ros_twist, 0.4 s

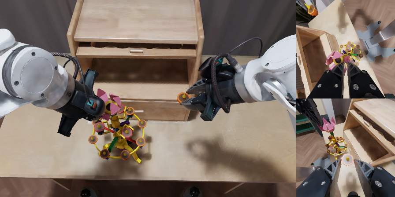R 394 -143 366, 27 58 -77, 91 -42 -1, 34. L 357 73 363, 18 -30 -94, -88 38 -29, 6. Camera 94 -45 861, 52 -1 -85, -1 -100 0

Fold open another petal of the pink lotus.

right_twist: {linear: {x: 0.000, y: 0.000, z: 0.000}, angular: {x: 0.00, y: 0.00, z: 0.00}}
right_gripper: {position: 0.000}
left_twist: {linear: {x: 0.060, y: -0.035, z: 0.020}, angular: {x: 0.00, y: 0.00, z: 0.00}}
left_gripper: {position: 0.006}
